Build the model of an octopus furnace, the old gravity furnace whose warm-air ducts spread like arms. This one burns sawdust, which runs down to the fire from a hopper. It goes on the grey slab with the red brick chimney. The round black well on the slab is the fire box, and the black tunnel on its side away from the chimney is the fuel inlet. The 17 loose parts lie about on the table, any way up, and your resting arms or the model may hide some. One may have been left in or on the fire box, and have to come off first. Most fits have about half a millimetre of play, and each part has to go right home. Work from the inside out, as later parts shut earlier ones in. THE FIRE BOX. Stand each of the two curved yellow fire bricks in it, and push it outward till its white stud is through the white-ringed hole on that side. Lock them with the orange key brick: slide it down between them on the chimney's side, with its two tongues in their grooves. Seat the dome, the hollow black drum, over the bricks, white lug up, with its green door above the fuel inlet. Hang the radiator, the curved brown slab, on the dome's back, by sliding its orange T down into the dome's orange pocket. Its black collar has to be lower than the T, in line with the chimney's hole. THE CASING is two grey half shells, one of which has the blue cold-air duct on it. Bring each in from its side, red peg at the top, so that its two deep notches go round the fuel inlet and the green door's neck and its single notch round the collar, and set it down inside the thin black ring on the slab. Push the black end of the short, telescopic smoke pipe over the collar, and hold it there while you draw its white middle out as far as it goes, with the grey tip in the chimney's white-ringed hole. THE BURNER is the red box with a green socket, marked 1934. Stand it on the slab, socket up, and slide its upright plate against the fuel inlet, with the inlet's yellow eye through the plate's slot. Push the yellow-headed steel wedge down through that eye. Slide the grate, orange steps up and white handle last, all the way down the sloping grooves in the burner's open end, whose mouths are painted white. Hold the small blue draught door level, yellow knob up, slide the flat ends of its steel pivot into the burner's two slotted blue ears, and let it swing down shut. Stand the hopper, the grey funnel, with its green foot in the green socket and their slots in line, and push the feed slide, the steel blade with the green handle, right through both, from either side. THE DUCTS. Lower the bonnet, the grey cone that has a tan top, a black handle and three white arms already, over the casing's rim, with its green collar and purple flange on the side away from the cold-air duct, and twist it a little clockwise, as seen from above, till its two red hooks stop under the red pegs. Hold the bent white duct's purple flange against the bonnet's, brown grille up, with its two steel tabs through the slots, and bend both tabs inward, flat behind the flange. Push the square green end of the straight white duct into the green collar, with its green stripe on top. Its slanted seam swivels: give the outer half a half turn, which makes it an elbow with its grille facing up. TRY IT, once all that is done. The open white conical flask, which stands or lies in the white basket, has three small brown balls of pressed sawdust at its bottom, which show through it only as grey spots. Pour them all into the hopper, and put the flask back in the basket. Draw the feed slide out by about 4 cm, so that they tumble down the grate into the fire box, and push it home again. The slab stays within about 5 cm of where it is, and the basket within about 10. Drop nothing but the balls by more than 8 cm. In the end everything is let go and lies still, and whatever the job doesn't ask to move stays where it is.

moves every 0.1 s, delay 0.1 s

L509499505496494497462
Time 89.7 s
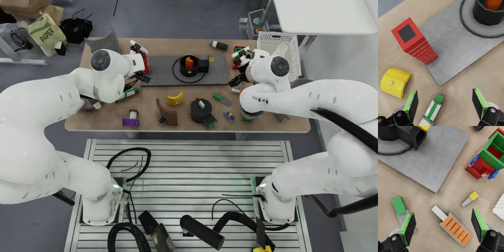C564 R559723425481584552580483557082e605615299 L444718424519584551586512450082e399615295

L519498509492487494462
L530497515489482493465
L532497517488479493475
L532497518488478493484
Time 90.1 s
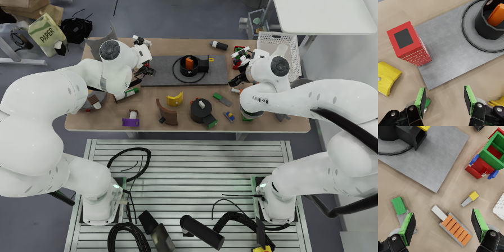C564 R559723425481584552580483557082e605615299 L452718428517588545595498468055e403615301

L531496518488478494494
L531496517488478495500
L532496517488477495500
L532496517489477496500
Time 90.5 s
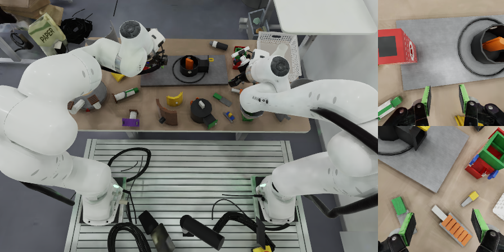C564 R559723425481584552580483557082e605615299 L465716434513593534599485503044e408616313

L532497517489477496500
L532496518489476497500
L532496518489476498500
L532496517490476499500
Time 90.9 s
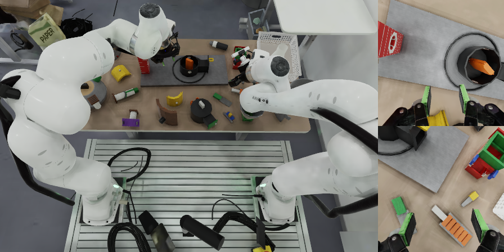C564 R559723425481584552580483557082e605615299 L478715441509597522590482539044e413621328

L533496517490476499500
L532495517490476500500
L532495518490476501500
L531498518491476502500
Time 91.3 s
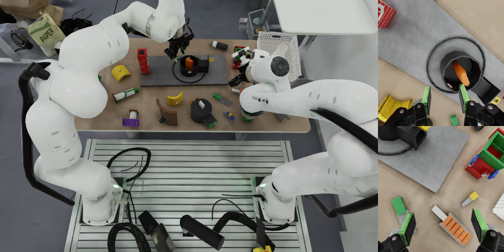C564 R559723425481584552580483557082e605615299 L491714448505599510570489571044e420630344

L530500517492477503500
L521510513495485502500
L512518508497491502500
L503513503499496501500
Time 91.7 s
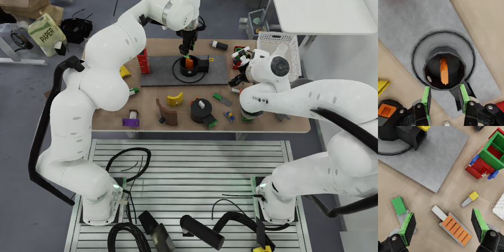C564 R559723425481584552580483557082e605615299 L502719454501600501547499588044e429644356

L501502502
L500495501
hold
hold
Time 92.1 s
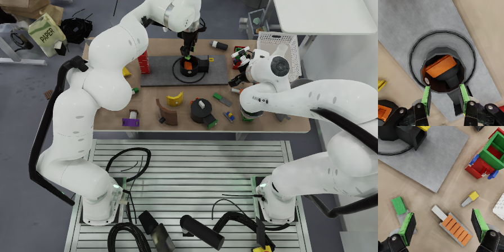C564 R559723425481584552580483557082e605615299 L502719454501600501546499589044e430645357

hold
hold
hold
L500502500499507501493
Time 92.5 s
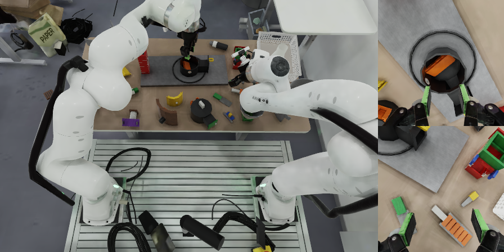C564 R559723425481584552580483557082e605615299 L502719454501600501546499589044e430646357

L499504499498515503493
L499507500497517504495
L500508501497517503500
L500509501497517503500
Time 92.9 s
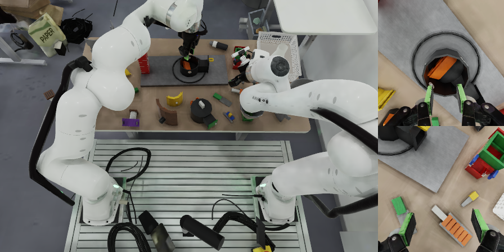C564 R559723425481584552580483557082e605615299 L501721454496600498563504577037e432648359

L499510500497516503500
L500511500498516504500
L500512501498517504500
L499513500497517504500
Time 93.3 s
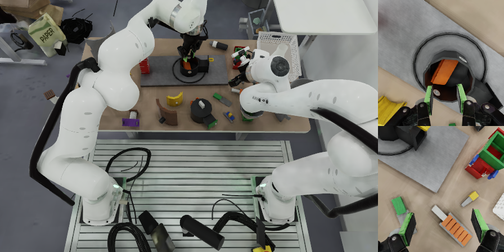C564 R559723425481584552580483557082e605615299 L501726454490599496580510559037e435654361

L499515500497517503500
L499516501497517503500
L499516501498517503500
L500514501498514503500
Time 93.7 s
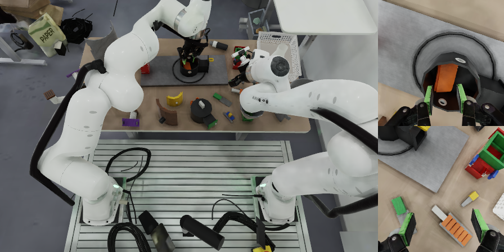C564 R559723425481584552580483557082e605615299 L500732454484599495592516535037e437658363

L500512500498511502500
L500508501498509502500
L499506500499507501500
L500503500500503500500
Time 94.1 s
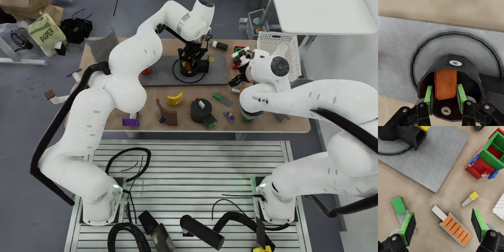C564 R559723425481584552580483557082e605615299 L500736454480598496596520520037e439662364

hold
hold
hold
hold
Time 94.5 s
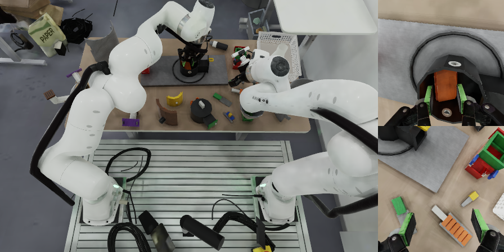C564 R559723425481584552580483557082e605615299 L499737454480598496596520518037e439661364

hold
hold
hold
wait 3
L501500501501500495485
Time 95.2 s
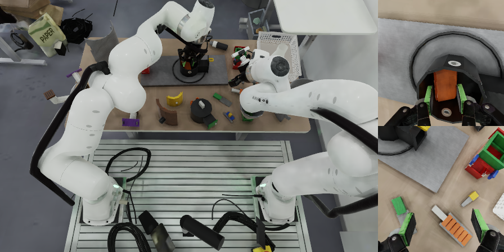C564 R559723425481584552580483557082e605615299 L499737454480598496596520518037e438660364

L501500501502500489485
L498501499502500485488
L497503497501500486500
L501507497501500492500
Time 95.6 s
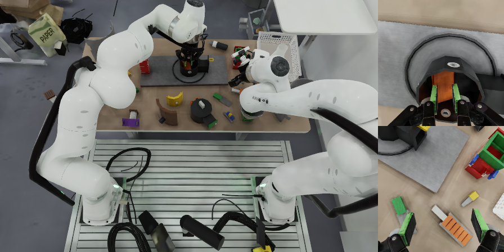C564 R559723425481584552580483557082e605615299 L500737454495600499598505519022e431652362

L502509498
L502507499
L500506501
L499505502
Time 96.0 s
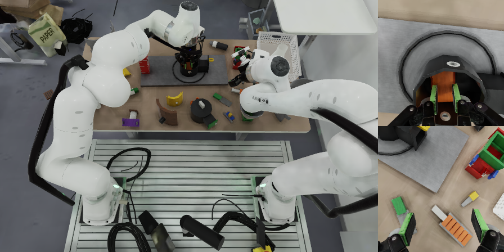C564 R559723425481584552580483557082e605615299 L500740453500600500598500519023e428649361

L499504502
L499502501
hold
hold
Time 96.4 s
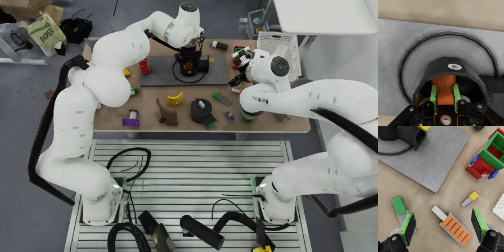C564 R559723425481584552580483557082e605615299 L500741454500600500598500519023e428649362

hold
L500501501
L499503501
L499504501
L500504500
L500500500
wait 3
L500501500
hold
L501502500
L503502500
L504501501
L505501501
L504502501
L504502500
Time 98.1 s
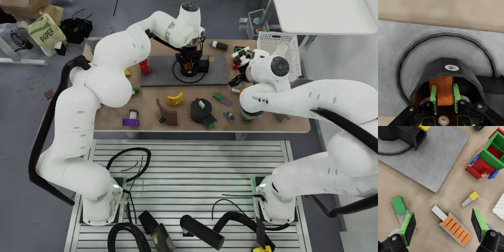C564 R559723425481584552580483557082e605615299 L501741454500600500598500519023e429650362

L503502500
L502502500
L501502500
L501502500
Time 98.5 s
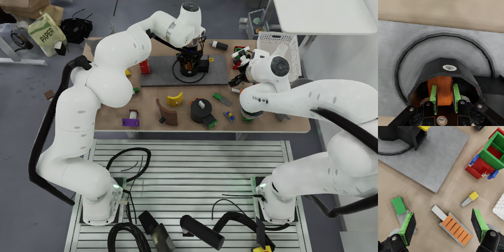C564 R559723425481584552580483557082e605615299 L502741454500600500598500519023e430651362

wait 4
L500499500
L499497499
L498498499499501503515
L496498499499501505515
L497499500499500507513
L498500501499500506500
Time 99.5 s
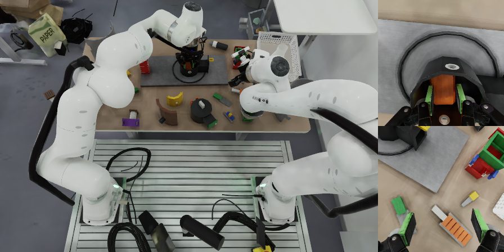C564 R559723425481584552580483557082e605615299 L501741454495600499598505518036e431652362

L499500501500500504500
L499499502
L498498500
L499498500
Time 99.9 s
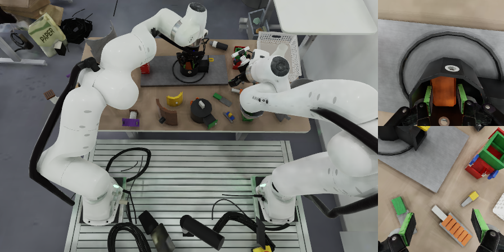C564 R559723425481584552580483557082e605615299 L500742454491600498598510518038e434655363

L500497500
L500498500
L499498500
hold
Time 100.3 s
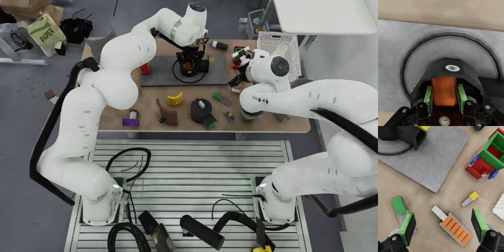C564 R559723425481584552580483557082e605615299 L500741454491600499598510518038e433654363

hold
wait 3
L500501500
hold
L500502500
